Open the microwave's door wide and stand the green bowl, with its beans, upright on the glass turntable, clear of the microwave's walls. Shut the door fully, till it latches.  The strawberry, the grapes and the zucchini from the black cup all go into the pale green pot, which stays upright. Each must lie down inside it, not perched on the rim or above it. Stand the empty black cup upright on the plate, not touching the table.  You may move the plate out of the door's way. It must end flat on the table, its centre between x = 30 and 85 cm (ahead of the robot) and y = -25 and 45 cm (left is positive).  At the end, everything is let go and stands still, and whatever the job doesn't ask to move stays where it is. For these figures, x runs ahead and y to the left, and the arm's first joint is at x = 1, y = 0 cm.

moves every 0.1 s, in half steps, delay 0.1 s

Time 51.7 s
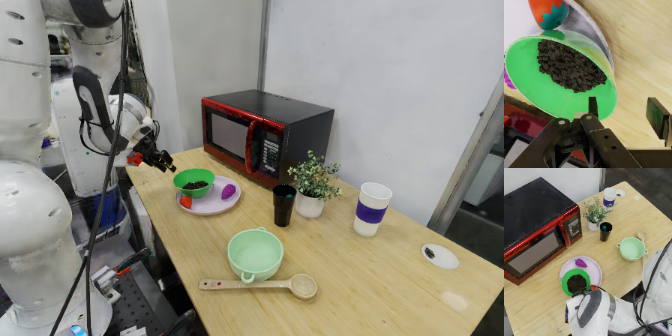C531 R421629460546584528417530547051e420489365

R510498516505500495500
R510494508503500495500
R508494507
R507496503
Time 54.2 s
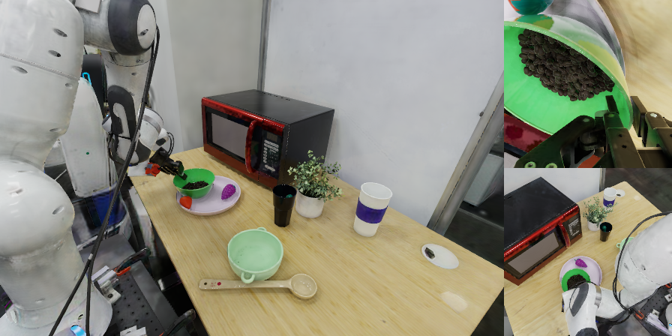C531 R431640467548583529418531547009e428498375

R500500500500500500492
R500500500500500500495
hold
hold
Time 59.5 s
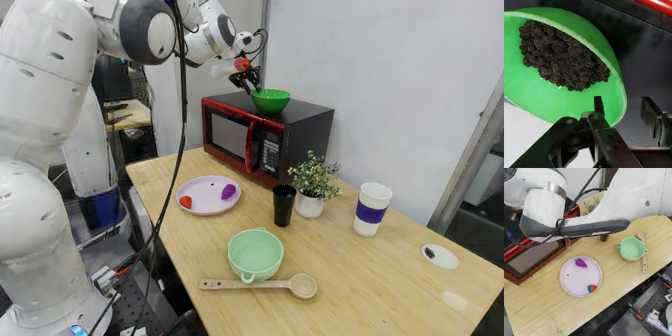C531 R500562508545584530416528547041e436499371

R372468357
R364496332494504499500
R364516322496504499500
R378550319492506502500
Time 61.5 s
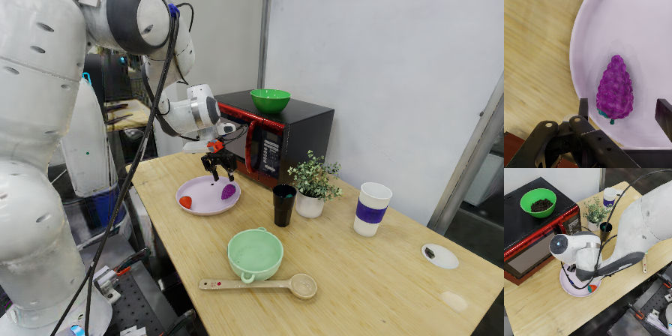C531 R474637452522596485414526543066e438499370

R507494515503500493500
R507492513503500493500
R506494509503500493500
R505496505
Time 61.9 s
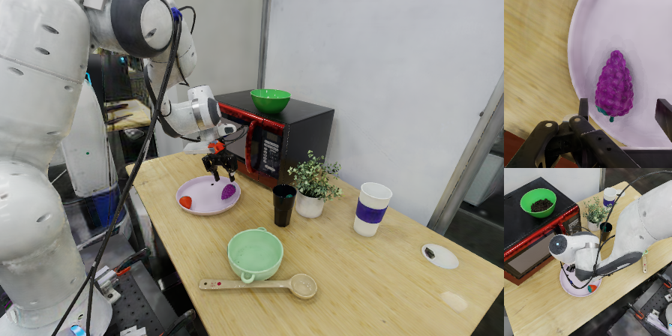C531 R475636454523596486414527544066e439500371

R502498502
hold
hold
hold
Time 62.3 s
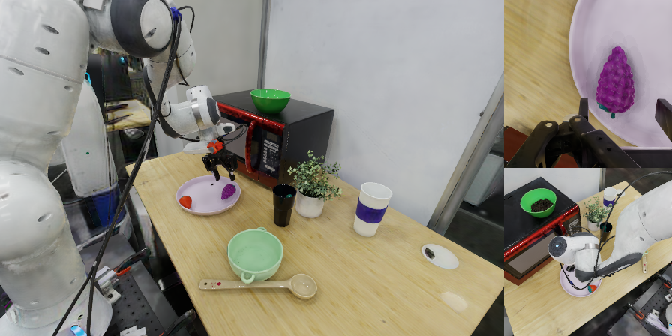C531 R475636454525596487415528544066e439500371

hold
R506518499500496502500
R509538496500492502500
R513556493500492502500
R512568491498494502500
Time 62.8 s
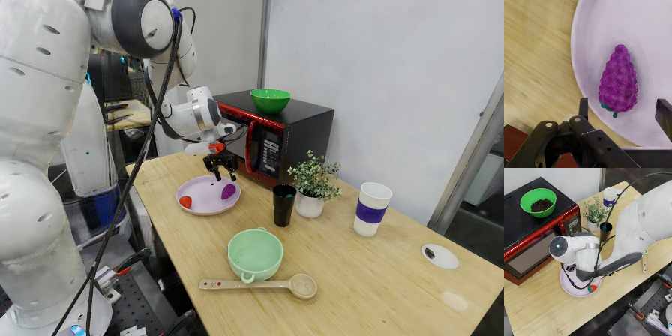C531 R477639454526596488414528543066e440501372

R509566492
R507558496
R505536503
R504520507
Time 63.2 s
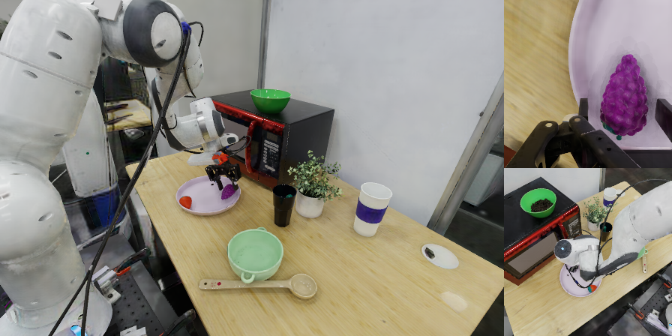C531 R478647452525596487413528541066e442504374

R502508508
R502504508
R501504506502500500460
R500506502500500500460
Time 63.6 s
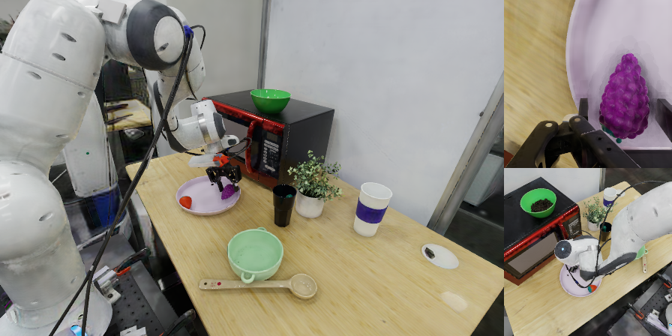C531 R478648453525596488413528541062e442505374

R500506500500500500460
R500504500500500500460
R500502500500500500460
R500504498500500500460
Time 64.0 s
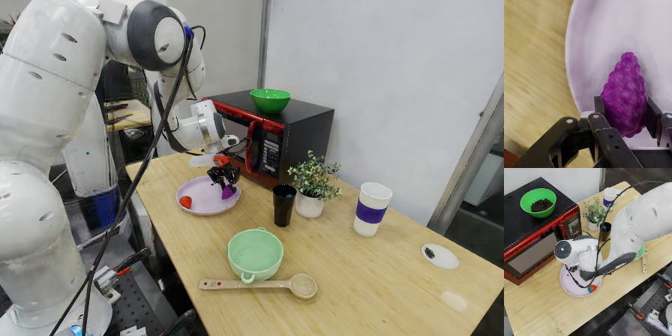C531 R478648453525596488413528541040e442505375

R500504498500500500460
R498504498500500500460
R500504498
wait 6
R494474499
R490446502
R486398501500502502490
R480352500
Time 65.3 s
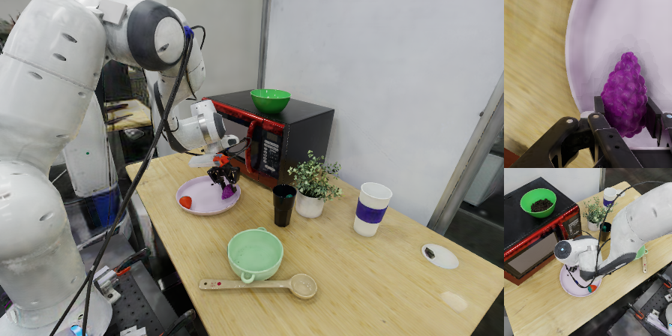C531 R478646454526596489413528541040e441504373

R488340470503526503490
R498346435506546507490
R513384389510572510490
R524418360513592512490
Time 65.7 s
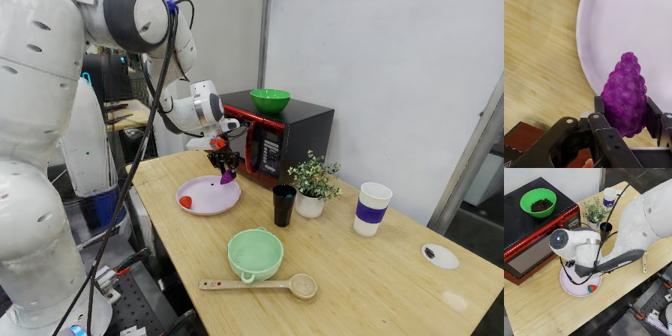C531 R480629453522597489422524558040e437496366

R528446343517604513490
R528458341519610514490
R527460347523614512490
R528460351525616511490
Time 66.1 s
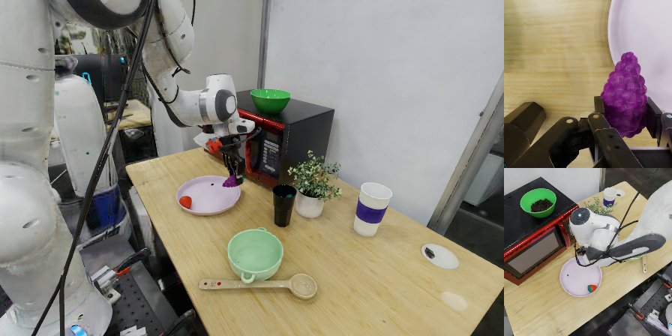C531 R488625431509599489463514592040e434489356

R526460353522616508490
R525462356522616508490
R525468356517618505490
R525472358515618503490
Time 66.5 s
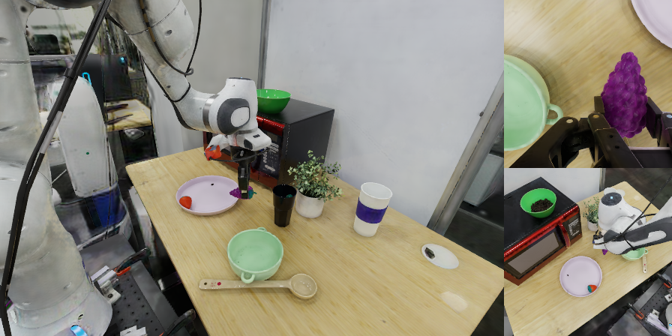C531 R496624410501600496521504598040e431484347

R526478362511618502490
R525482366508620500490
R526486370506616499490
R525488376504614499490
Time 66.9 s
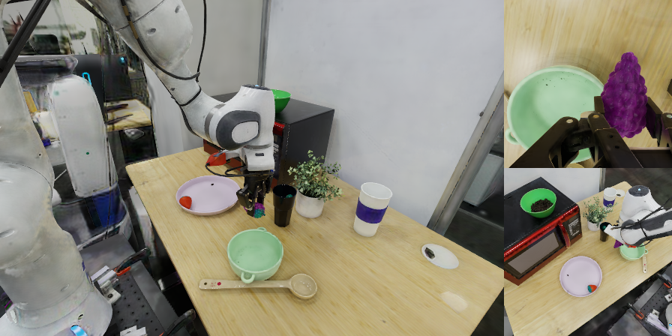C531 R503624389500600498573501568040e429482340

R520492392504602501490
R517496406506590501490
R507522437506566501490
R498546462506546501490
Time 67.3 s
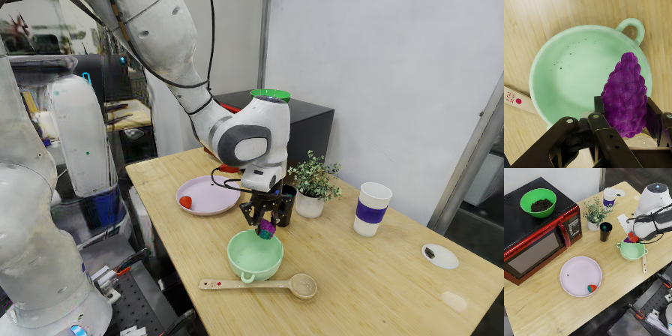C531 R509626372500600498596500527040e431482338

R491566488504526501490
R490578500504514501490
R491576506505508503490
R495570507
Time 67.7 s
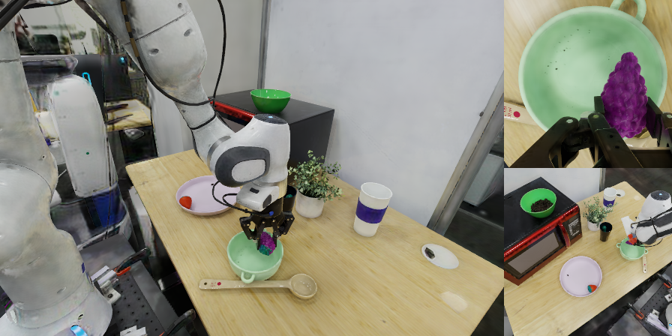C531 R508637370501600499598499518040e437485339

R497554507
R500542508
R504520509
R504504509
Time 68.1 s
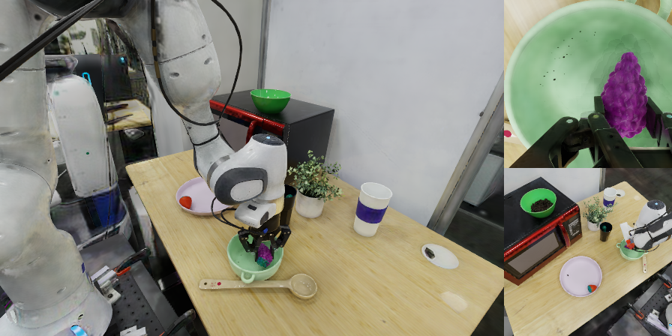C531 R507646369500600499599500517040e444488342

R506494511
R504488509
R502486510502502502514
R502488510502502502511
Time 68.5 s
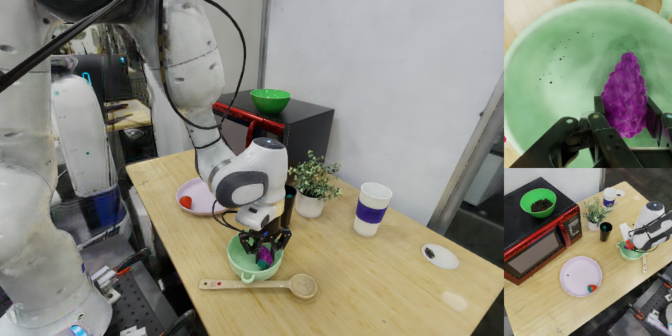C531 R508647370500600499599500517040e445489343

R500488508502500502511
R495490507
R493492506
R492492502
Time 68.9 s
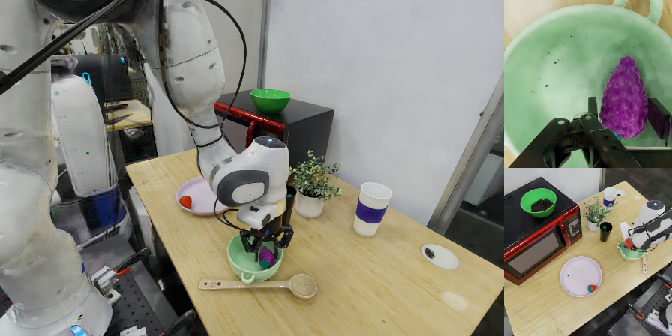C531 R508647371501600500599499515051e445489343

R494492499
R495492497
R497494497
R499496496
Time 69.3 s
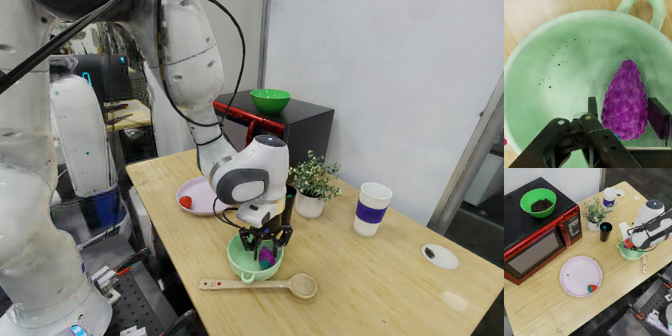C531 R508646371500600500599500517051e444489343

R499500496
R497502497
R498502498
R498502498
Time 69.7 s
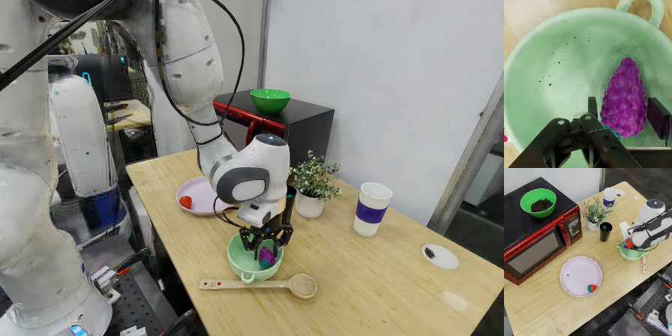C531 R508645371500600500599500517051e444488342

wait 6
R496478499
R491456498
R487418497
R481386496
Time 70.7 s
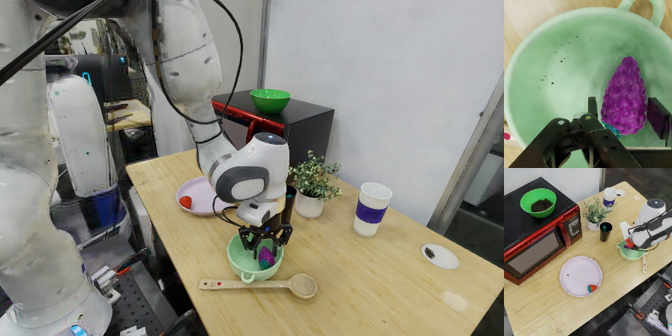C531 R507642370499600500599501517051e440486341

R467360509
R455348520500498502500
R422384557499492504500
R399426591498486509500
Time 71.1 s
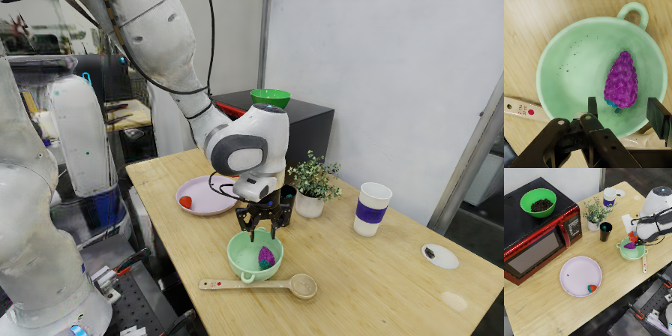C531 R503623373498600500598502519051e427481336

R378470620494482511500
R373500633493482514500
R378512636493484514505
R385516635493484516505
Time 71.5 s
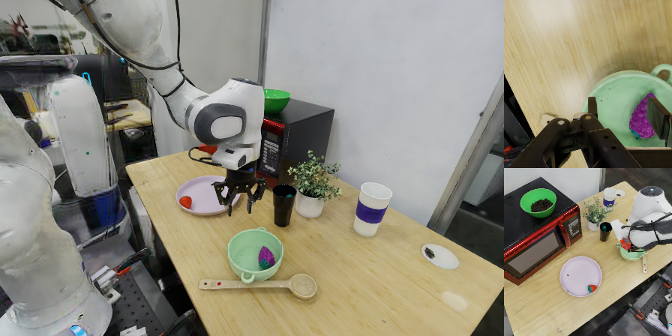C531 R484619390493600497595508531051e418479336

R392516637493486516507
R395518643493486516500
R397520649494486518500
R395522651494484518500
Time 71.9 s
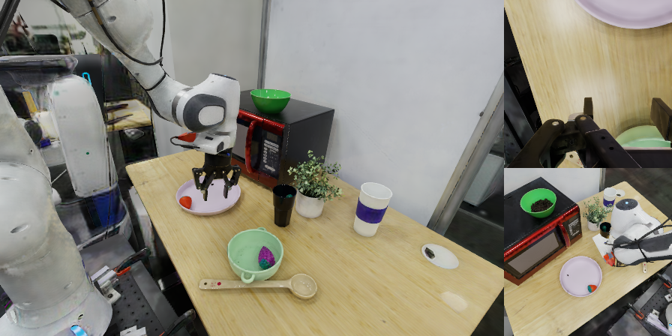C531 R466620408487599493590515541058e418480341

R395524653492484518500
R394526655492486518500
R404548635493488516505
R414570614493492514505
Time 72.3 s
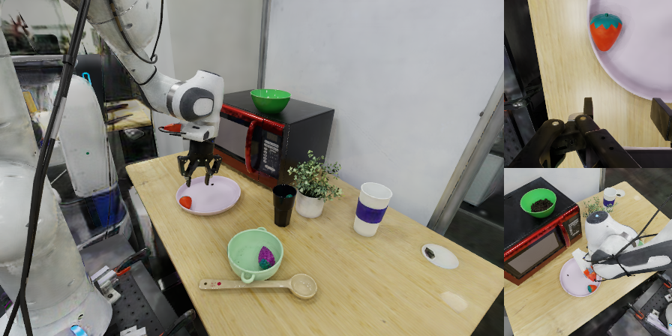C531 R449622428480597489584522550060e423483350

R440590572494498509500
R463602538493502506500
R489580525
R504556520
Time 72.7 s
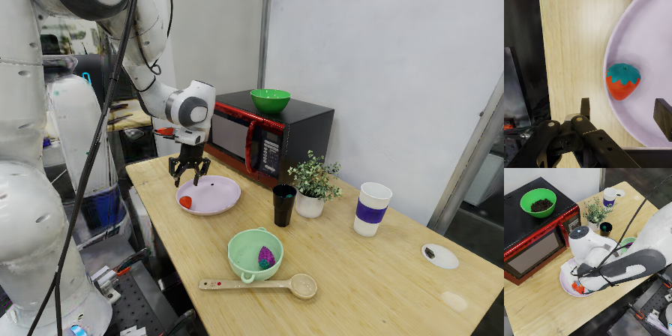C531 R440632433475596486581529552063e428488359

R512532520
R515518521501502494500
R516514519501502494500
R516514517501502494500
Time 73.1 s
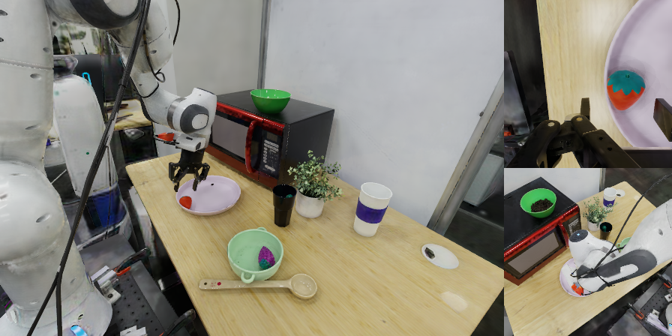C531 R440634434474595486580530551063e430490362

R513514514499502494500
R506514509
R501510506
R501506504
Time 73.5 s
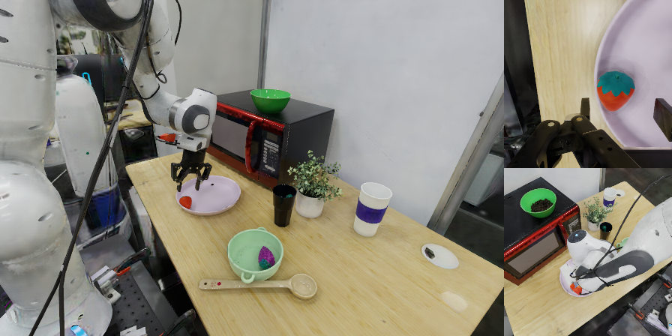C531 R441636436476596486582528551063e431491363

R500500500
hold
R502496498
R500496498
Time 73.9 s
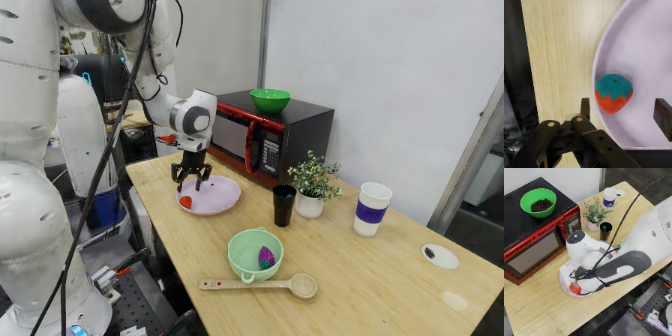C531 R441637436476596485582528551063e431492364

R499496496
R499496496
R499496496
R499496496
R499496496
R492514493500494500500
R486530493500486500500
R481548490500488500500
R479562490502490502500
R484564491502494502500
R488560490
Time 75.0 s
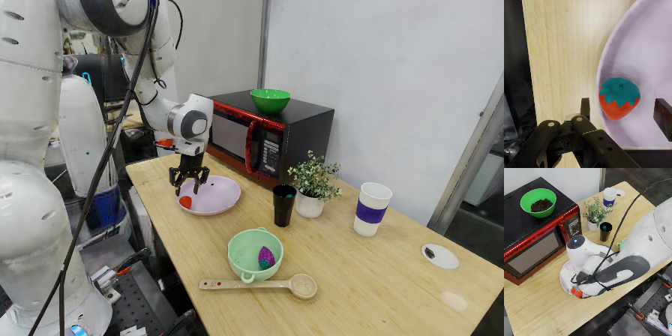C531 R439642435478596485580527554063e432493366

R495542495
R498528498
R498516500
R500510500
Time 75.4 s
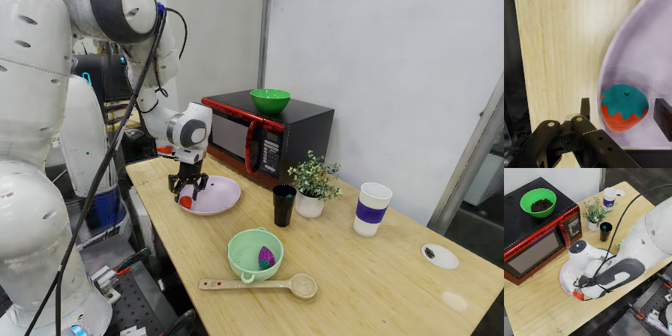C531 R438646434477596484580528554063e433495368

R498510500500496500460
R498510500500496500460
R498508500500496502460
R498508502500498502460
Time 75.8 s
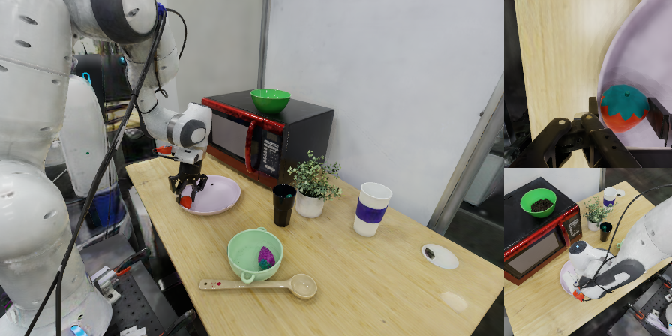C531 R438647434478596484579527555042e433495368

R500506502500498502460
R500506500500500502461
R500506500500500502461
R500506500500500502461
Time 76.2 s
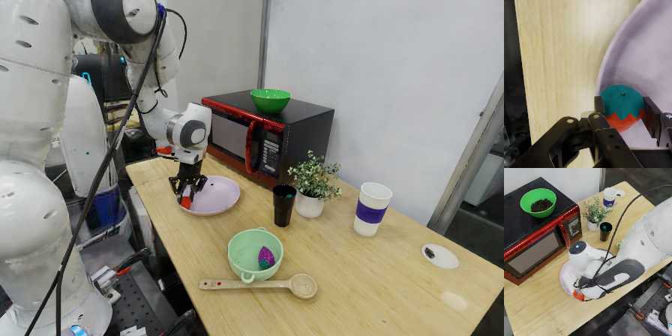C531 R438647434478596484579527555040e433495368

R500506500
R500506500
R500506500
R500506500
R500506500
R500506500
R500506500
R503478503
R507450505
R514402507
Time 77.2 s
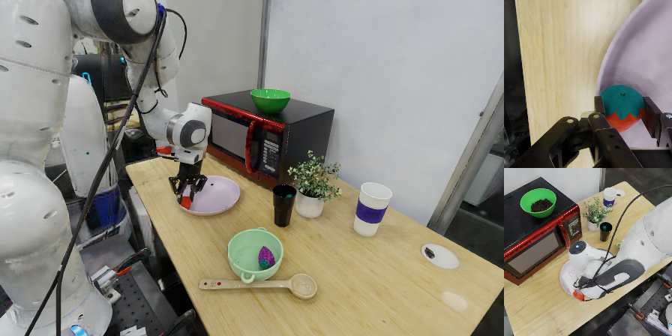C531 R438646435478596485578527556040e433494367

R519356504
R547338472503500495490
R571340438510500488490
R592376395512498481490
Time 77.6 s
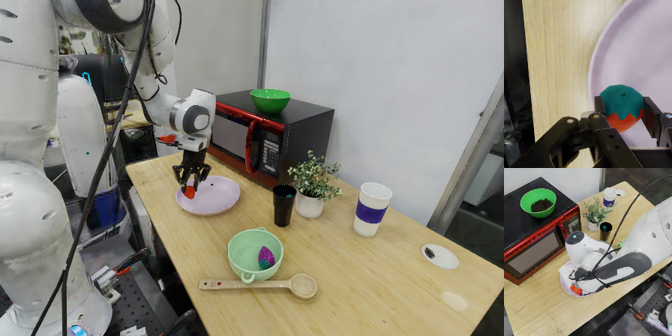C531 R445631436480597487579524557040e429489360

R602412362514498479490
R606440345515498476490
R608456344519498474490
R609466346515496476490
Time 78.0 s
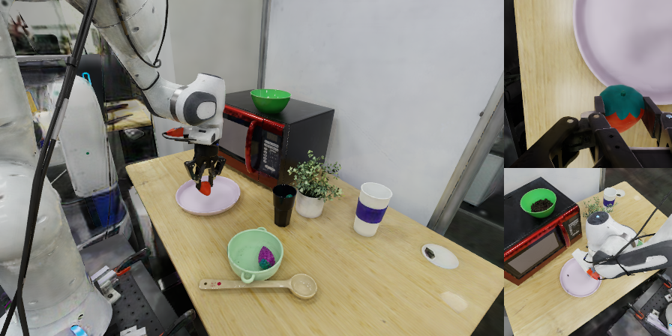C531 R464623419490599494580511559040e422482347

R609470348514496479490
R612478352509494484490
R613484356506494489490
R611494360502494491490
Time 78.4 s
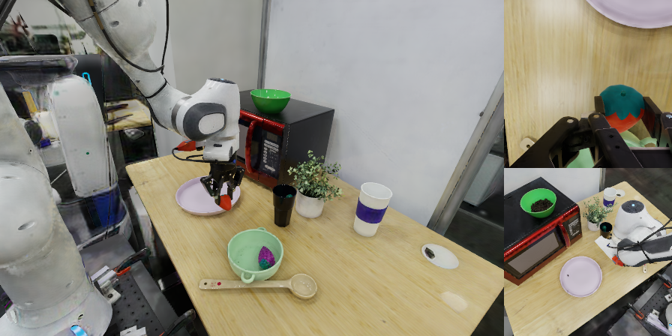C531 R482622398497600500579502561040e419479338

R611500368499494494490
R581530401499496496490
R552558436
R525578472
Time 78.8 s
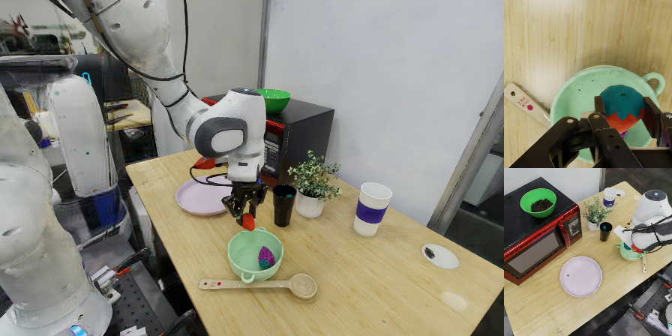C531 R497625381500600501578500562040e424480337

R507586492
R500580500
R502572502
R503554503
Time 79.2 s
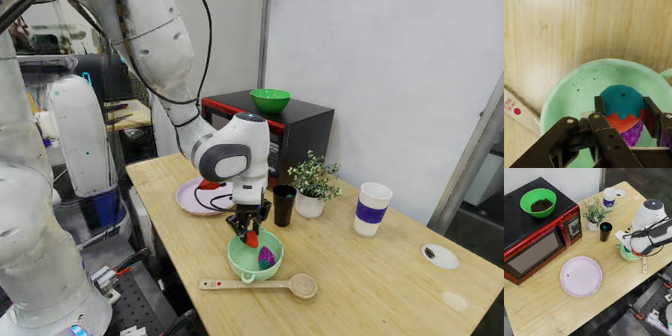C531 R497639379499600501578500563040e434484342

R505542505
R508522507
R508506507
R508494507
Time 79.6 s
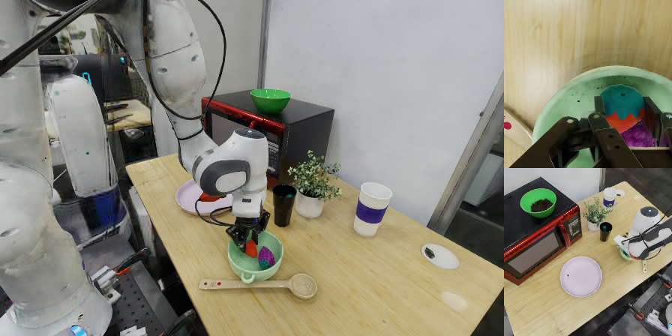C531 R497646379499600500578501563040e439487345

R508488507
R505486505500500498514
R503486503500500498511
R498488502500502500511
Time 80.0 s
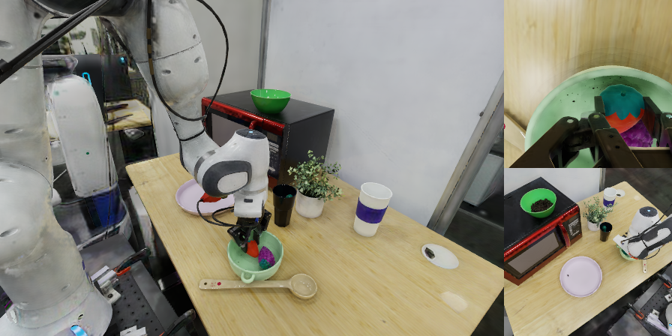C531 R498645380500600501577500564046e440487346

R496490499500502500505
R496492499
R493492497
R493494497
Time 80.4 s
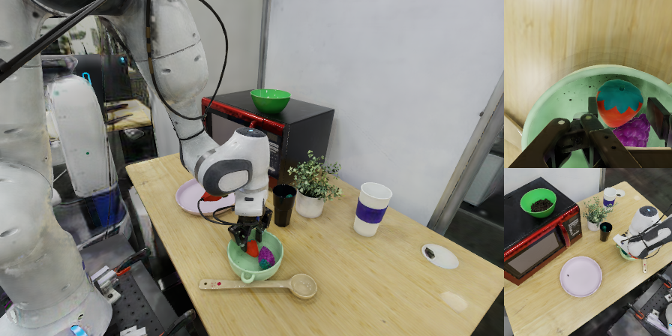C531 R499645380501600501577499564051e439487345

R491496496
R491498496
R493500497
R496502499
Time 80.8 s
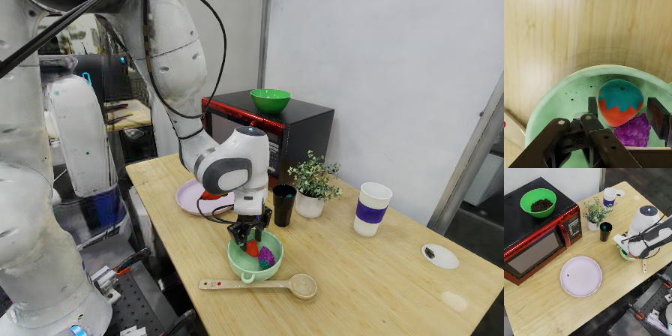C531 R498644380500600501577500563051e439487345

R498502498
R500502500
hold
hold
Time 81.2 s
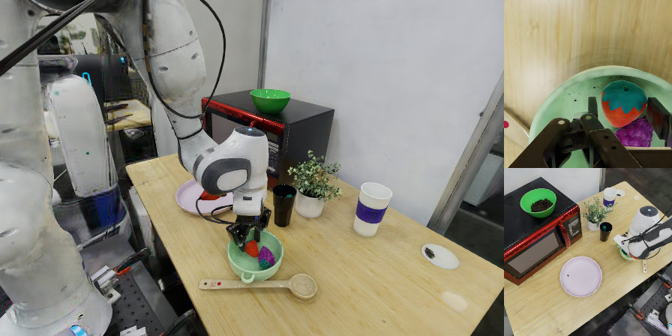C531 R497644380500600500577500563051e437486344

hold
R503478497
R507454492
R508414488
R507380484
R502358500498490492500
R495348517499480486500
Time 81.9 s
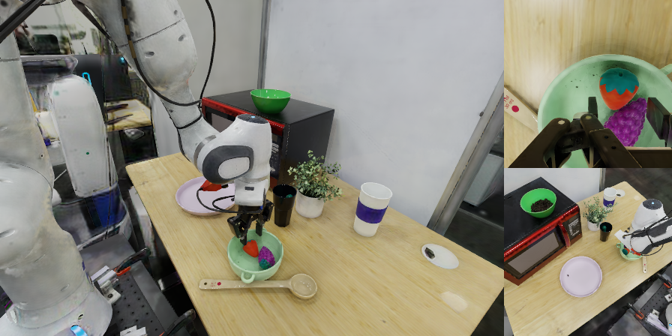C531 R499632379500600500578500563051e429482339

R479384557497462474500
R463424594497448466500
R448466621494440460500
R446492640495434458500
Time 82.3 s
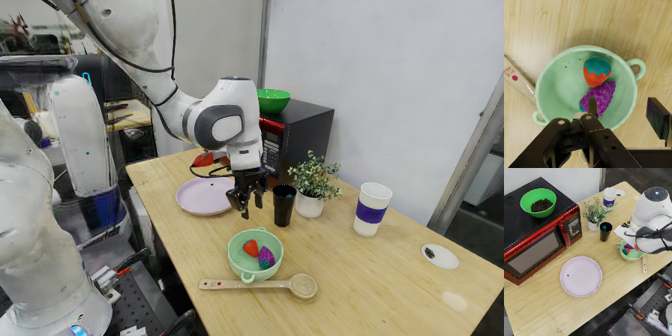C531 R498615388516599497561493579051e416478334

R451504643497436458500
R456506642500436461500
R461510643500438463505
R464510647501438465505
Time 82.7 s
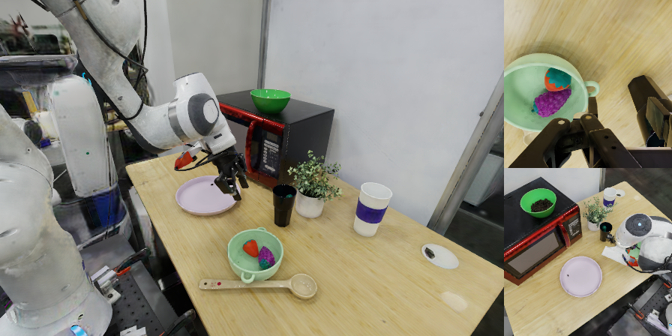C531 R491614406540592501529486595053e414478336

R466510656501436465500
R464512667499432465500
R461514672497432466500
R457516675495432464500
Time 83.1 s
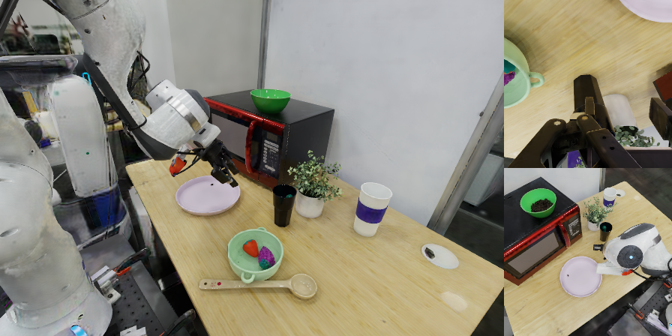C531 R487612425557580515492487599056e417480342

R455518675495434464500
R455522675493434465500
R480530666494444471500
R506540654493454479500
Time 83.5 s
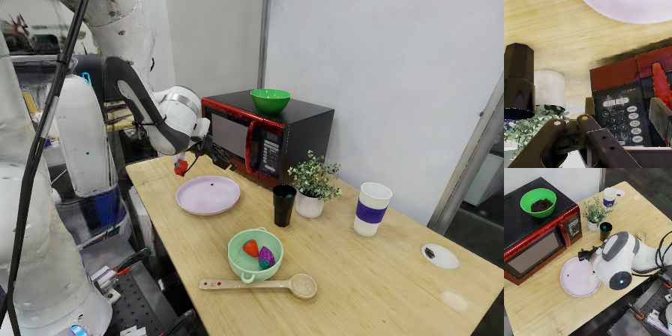C531 R483610447567567534458496591056e424483350

R538548631494470491500
R560558610494482499500
R566560588493488504500
R565560574493492506500
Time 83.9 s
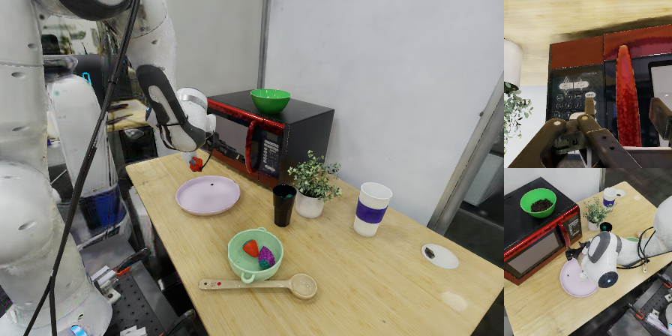C531 R491611462568561541449499586056e432489357

R552554561493492508500
R537548551493492508500
R517544539491492508500
R500542529492490510500
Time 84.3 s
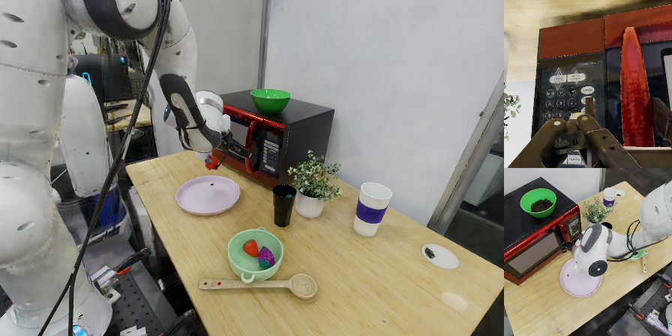C531 R500612468569560540450500586056e438493361

R488542519492490510500
R483540514492492510500
R482540510492492510500
R482540510492492510500
